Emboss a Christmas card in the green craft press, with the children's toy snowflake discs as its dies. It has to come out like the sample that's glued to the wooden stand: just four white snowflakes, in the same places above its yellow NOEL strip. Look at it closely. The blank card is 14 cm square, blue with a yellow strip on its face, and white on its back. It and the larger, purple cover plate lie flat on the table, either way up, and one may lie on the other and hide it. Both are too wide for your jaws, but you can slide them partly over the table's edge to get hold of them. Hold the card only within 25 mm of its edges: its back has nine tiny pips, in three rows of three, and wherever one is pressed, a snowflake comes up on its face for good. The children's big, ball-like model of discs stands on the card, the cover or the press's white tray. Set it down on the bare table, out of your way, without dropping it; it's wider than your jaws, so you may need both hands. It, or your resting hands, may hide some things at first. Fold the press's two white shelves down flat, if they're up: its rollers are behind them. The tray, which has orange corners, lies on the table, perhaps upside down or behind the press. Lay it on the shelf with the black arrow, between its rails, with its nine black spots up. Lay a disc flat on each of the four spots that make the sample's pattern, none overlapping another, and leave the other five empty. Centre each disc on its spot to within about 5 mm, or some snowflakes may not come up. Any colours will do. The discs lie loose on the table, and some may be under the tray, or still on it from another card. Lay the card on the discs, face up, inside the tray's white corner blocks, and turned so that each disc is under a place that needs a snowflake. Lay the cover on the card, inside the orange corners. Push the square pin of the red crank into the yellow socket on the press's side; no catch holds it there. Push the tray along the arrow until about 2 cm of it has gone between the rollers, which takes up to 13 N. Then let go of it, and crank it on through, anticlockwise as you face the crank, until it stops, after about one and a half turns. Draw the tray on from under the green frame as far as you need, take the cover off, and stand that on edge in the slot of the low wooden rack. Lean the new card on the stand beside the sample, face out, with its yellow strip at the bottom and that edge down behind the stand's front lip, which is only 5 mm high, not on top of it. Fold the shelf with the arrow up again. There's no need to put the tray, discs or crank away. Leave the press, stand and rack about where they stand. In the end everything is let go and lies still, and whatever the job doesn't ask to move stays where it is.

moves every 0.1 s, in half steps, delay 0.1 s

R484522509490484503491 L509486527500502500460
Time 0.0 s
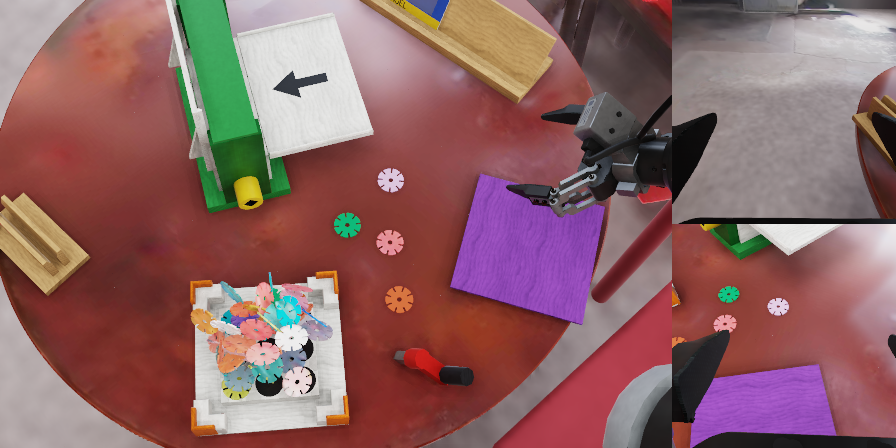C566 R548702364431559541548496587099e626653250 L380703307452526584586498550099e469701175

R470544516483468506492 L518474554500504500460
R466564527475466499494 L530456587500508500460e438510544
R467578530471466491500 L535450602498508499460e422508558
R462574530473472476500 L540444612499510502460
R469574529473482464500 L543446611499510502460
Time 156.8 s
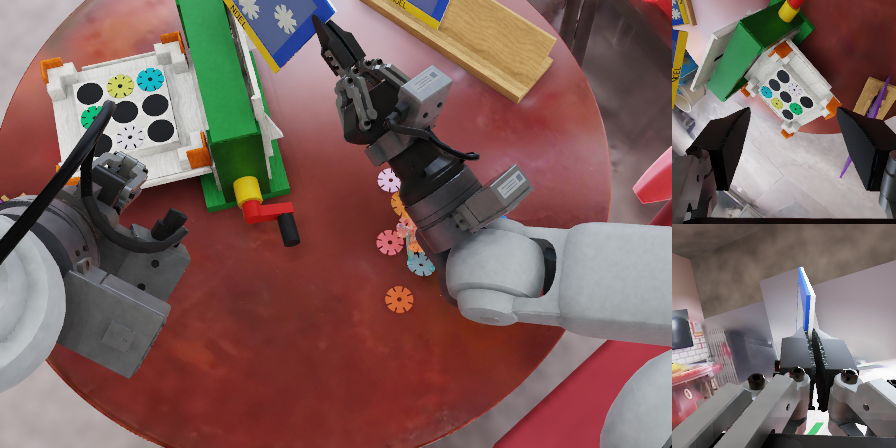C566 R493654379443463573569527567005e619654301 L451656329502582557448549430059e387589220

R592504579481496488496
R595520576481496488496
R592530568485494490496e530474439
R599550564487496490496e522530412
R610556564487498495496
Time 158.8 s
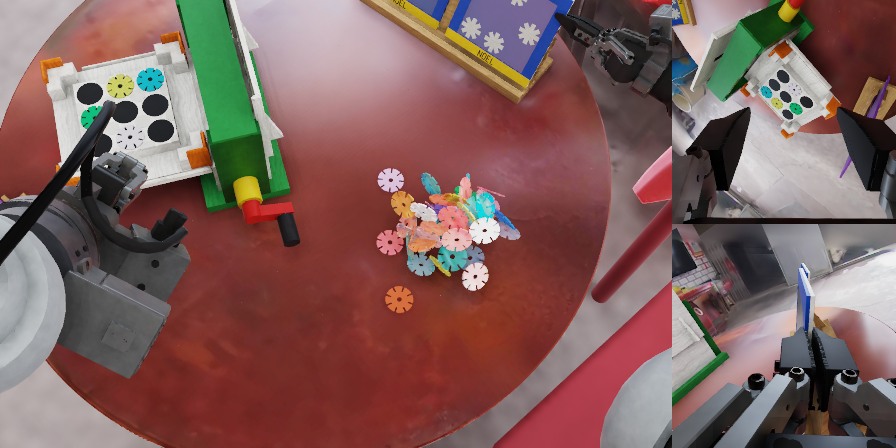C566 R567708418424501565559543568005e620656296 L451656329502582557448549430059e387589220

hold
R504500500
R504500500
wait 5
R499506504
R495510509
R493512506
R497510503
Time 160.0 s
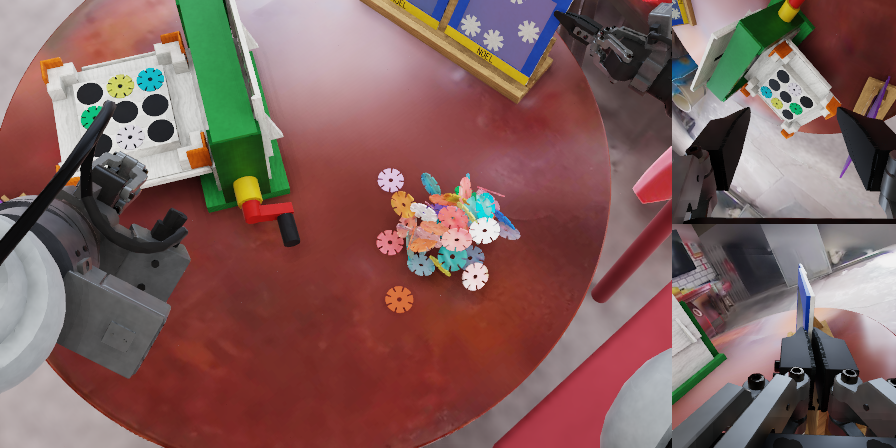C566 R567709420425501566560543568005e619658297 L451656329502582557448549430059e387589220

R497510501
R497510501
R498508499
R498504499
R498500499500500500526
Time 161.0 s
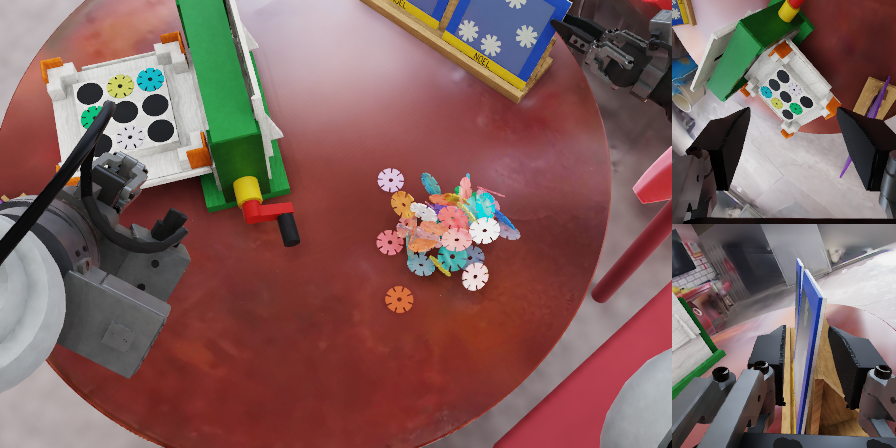C566 R569711418425501566560543568030e619658296 L451656329502582557448549430059e387589220

R547502456500500500540
R554500450500500500540
R554502455501500498540
R548500459501500498538
R528500479500500500527
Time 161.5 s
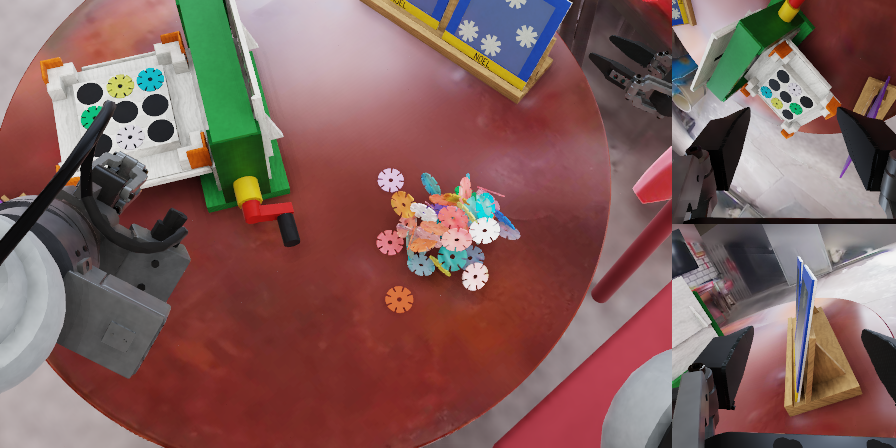C566 R581711407424501565559543568078e623655290 L451656329502582557448549430059e387589220

R509502493498500499514e500506489
Re498508493
R499496502
hold
hold
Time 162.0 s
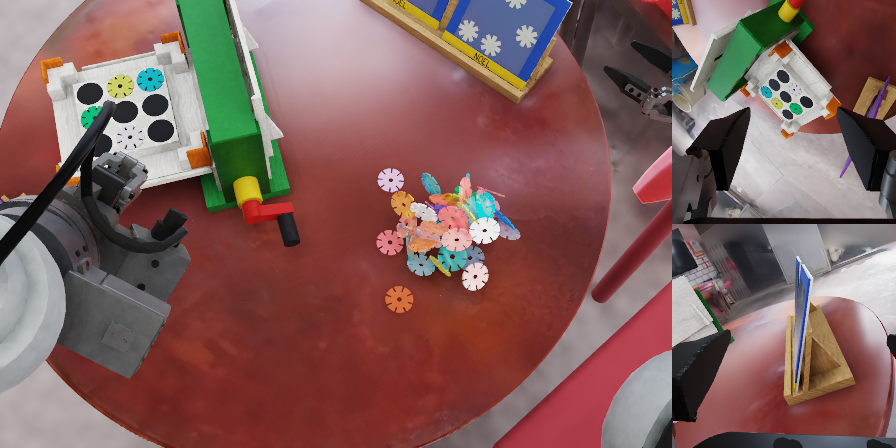C566 R584710405424501565559543568098e624655287 L451656329502582557448549430059e387589220

hold
hold
hold
hold
hold
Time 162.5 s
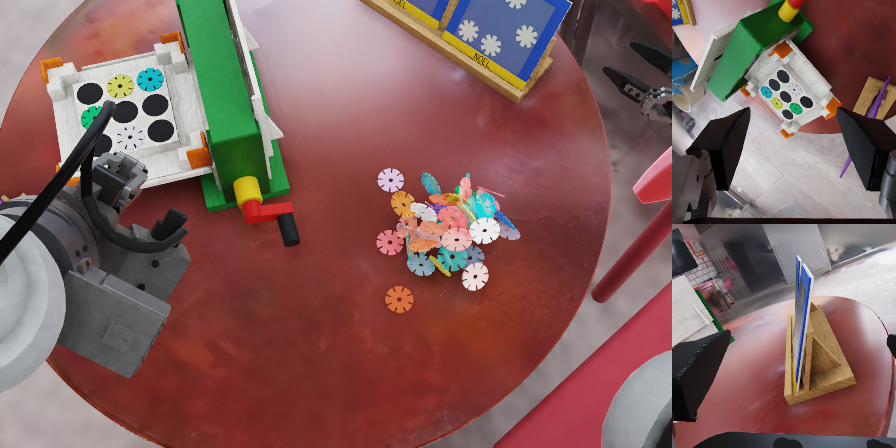C566 R583711405424501565559543568098e624655287 L451656329502582557448549430059e387589220

hold
hold
hold
hold
hold
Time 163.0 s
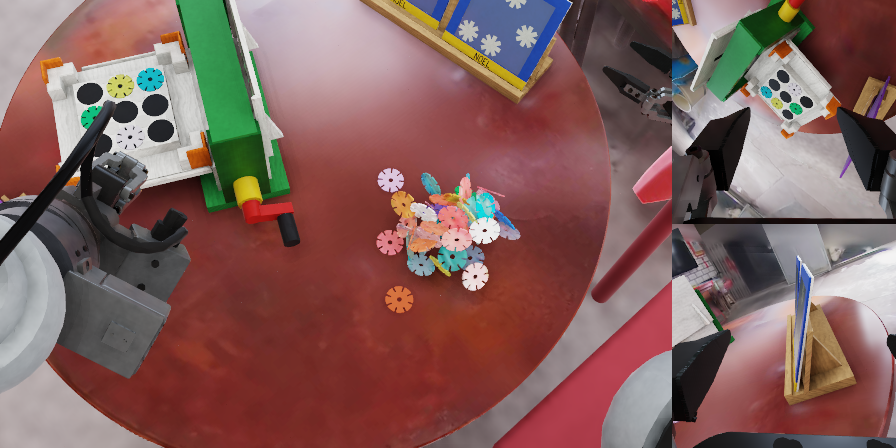C566 R583711405424501565559543568098e624655287 L451656329502582557448549430059e387589220

done
